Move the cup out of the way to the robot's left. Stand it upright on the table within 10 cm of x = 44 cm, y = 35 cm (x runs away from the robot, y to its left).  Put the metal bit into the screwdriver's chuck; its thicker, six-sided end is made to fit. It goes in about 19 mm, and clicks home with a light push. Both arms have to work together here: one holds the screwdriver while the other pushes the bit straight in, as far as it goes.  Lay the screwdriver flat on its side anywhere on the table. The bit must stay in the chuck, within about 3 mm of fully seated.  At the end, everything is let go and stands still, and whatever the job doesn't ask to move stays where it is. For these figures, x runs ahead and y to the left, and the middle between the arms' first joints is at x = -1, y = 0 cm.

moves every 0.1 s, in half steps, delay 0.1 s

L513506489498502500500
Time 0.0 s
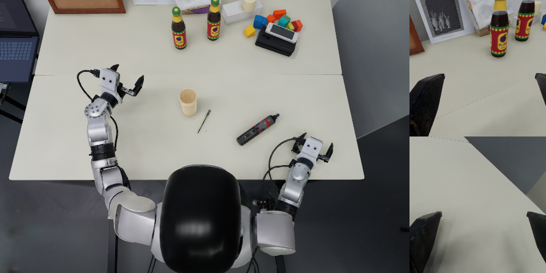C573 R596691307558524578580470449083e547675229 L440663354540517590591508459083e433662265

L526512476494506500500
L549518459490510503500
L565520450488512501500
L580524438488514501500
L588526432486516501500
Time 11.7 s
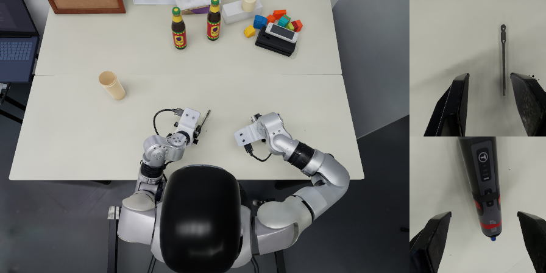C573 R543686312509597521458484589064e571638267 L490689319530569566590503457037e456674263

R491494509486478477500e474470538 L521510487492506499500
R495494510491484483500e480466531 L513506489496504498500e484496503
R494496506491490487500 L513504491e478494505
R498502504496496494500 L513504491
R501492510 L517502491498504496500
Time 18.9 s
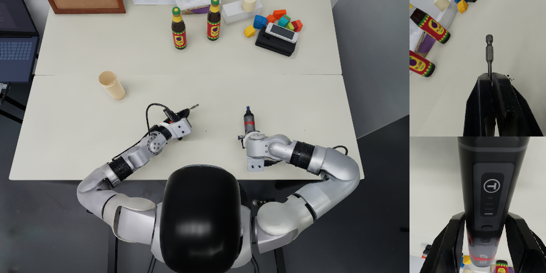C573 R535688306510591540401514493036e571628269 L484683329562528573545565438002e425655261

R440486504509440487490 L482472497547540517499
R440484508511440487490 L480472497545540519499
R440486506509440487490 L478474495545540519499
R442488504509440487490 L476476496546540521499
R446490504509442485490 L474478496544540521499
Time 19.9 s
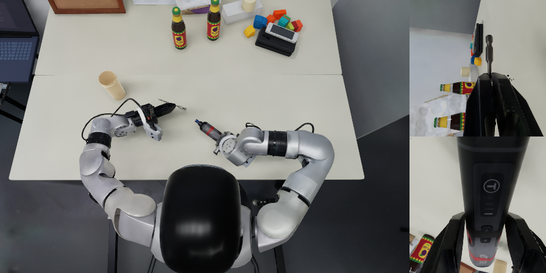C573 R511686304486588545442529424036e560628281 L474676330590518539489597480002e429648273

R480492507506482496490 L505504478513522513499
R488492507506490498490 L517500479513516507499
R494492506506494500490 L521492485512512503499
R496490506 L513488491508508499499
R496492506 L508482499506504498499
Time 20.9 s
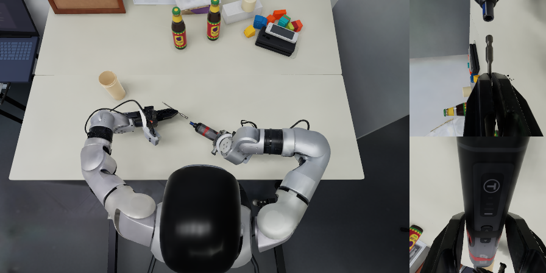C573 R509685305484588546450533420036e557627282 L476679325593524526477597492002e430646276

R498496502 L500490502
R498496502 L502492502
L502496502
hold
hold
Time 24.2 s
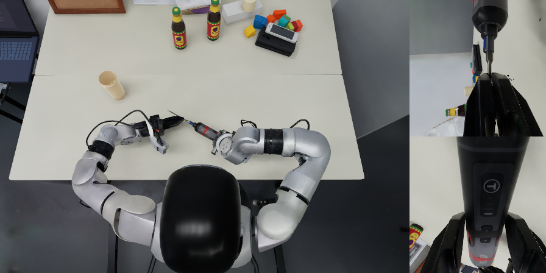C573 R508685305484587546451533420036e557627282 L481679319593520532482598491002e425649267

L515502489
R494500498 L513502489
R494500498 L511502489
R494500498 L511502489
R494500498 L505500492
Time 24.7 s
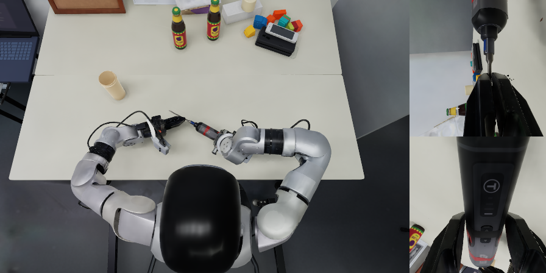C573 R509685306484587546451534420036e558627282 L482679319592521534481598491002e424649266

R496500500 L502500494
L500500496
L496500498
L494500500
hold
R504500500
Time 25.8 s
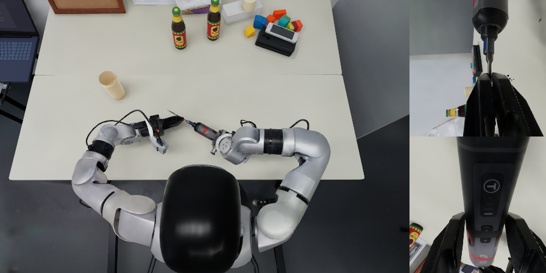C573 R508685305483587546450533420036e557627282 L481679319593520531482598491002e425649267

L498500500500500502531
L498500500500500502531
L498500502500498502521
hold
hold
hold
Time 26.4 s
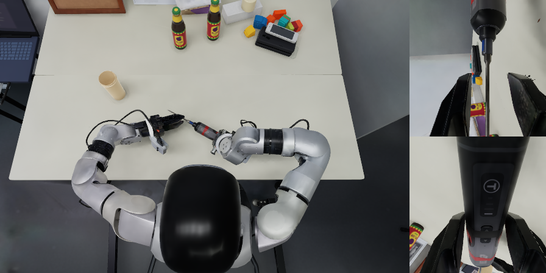C573 R508685306483587546450533420036e557627282 L481679319593521531481598491032e425648267

hold
L482496495
L465494488
R500508500492500501490 L447488482
R500512500484500503490 L434488476
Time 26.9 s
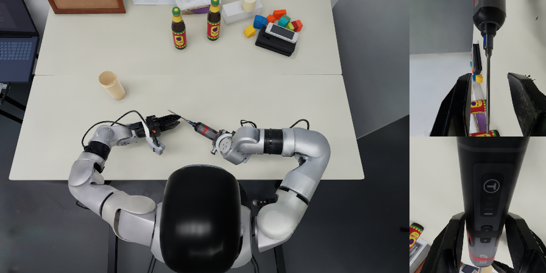C573 R508685305483587545451532419036e557627282 L476678317593521532481598491032e423646265

R500522498470498504490 L436490478
R498528500464498506490 L447492480
R500532502460498505490 L459494485
R500532500458498507490 L465498488
R502536500468498504490 L478500494
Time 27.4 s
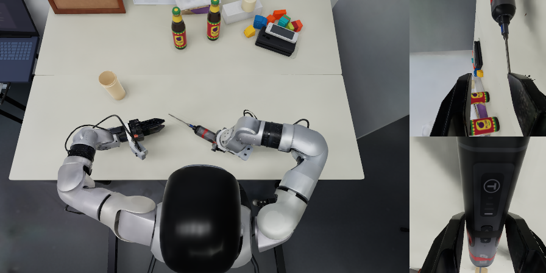C573 R508690304479595523451510413036e556628283 L466675314593520531482598491032e420642263

R504538502478500501490 L488504497
R504536500488500501490 L492504499
R502530500 L494504500
R500522500 L494504500
R498516498 L494504500
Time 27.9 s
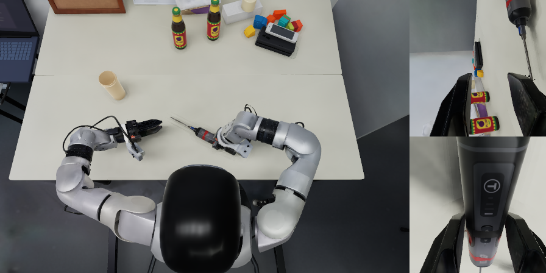C573 R508697304478597512451499413036e554630284 L465675313593520531482598491032e420642262

R500510498 L496502500
R500508498
R498506498
R498504496
R498504496
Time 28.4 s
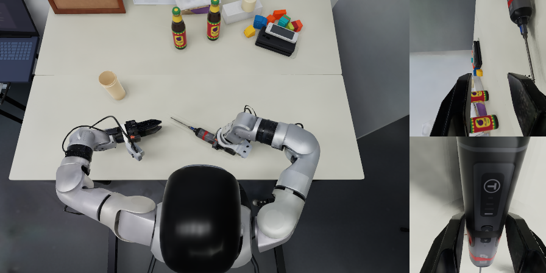C573 R508698305478597512451499413036e554631284 L464675313593521531481598491032e420642262

R498504496
R500504498
hold
hold
hold
hold
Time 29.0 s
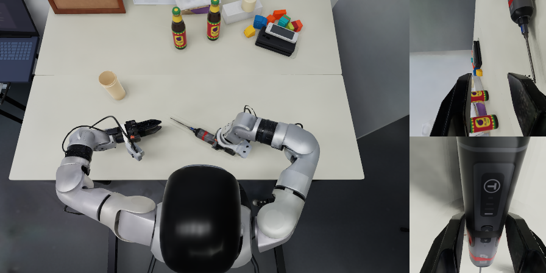C573 R508698305477597511451499413036e553631284 L464675313593521531481598491032e420642262

R502500498500500498540
R502500498500500498540
R502498498500500498536
R502494498500500500516
R502488498
R504480500
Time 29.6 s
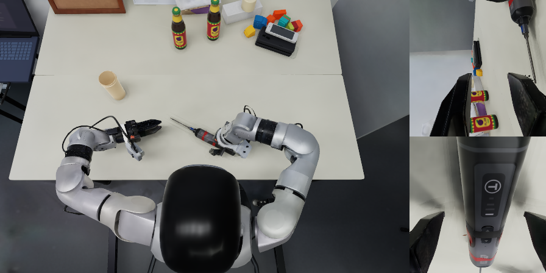C573 R508698305478597511451499413077e554631284 L464675313593521531481598491032e420642262

R504468498
R504458496
R530438492
R555424490
R575440487
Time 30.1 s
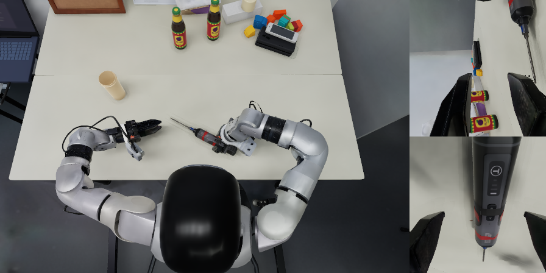C573 R512689305478597513450500414077e557626282 L464675313593521531481598491032e420642262

R577464487
R570480493
R560486496
R546490497
R538494497
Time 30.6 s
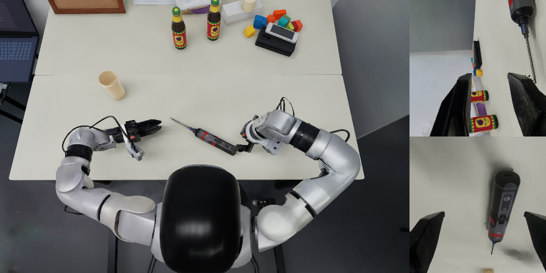C573 R528681304477597512450499414077e568619273 L464675313593521531481598491032e420642262

R522498497
R510500499
R504500500
R504500500
R504500500
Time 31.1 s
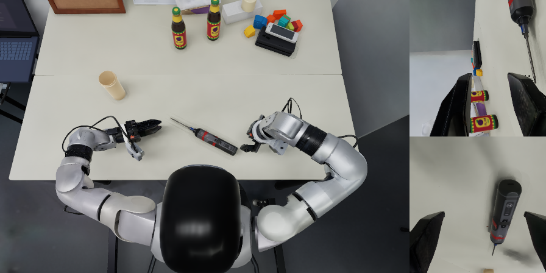C573 R531681303477597511451499413077e570618270 L464675313593521531481598491032e420642262

hold
hold
hold
hold
hold
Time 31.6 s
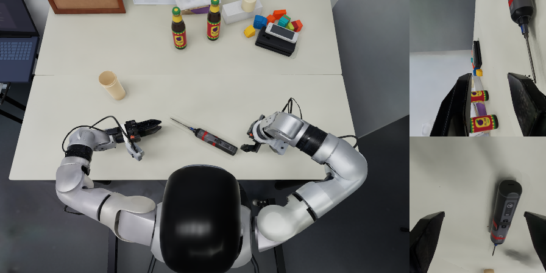C573 R532681303477597512451499413077e570618270 L464675313593521531481598491032e420642262

hold
hold
hold
hold
hold
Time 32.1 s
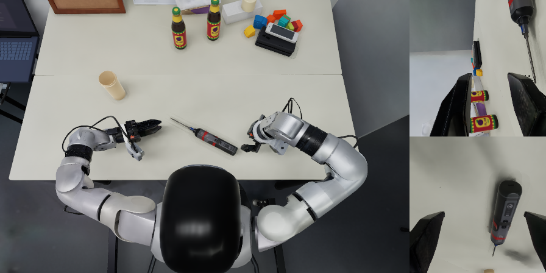C573 R532681303478597511451499413077e570618270 L464675313593521531481598491032e420642262

hold
hold
hold
hold
hold
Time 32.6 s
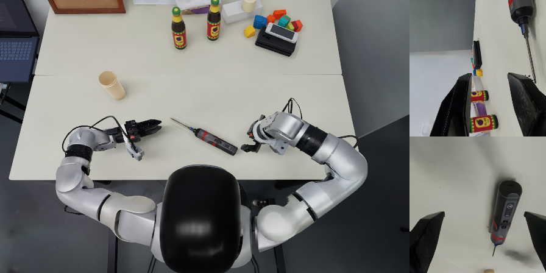C573 R532681303478597511451499413077e570618270 L464675313593521531481598491032e420642262

done
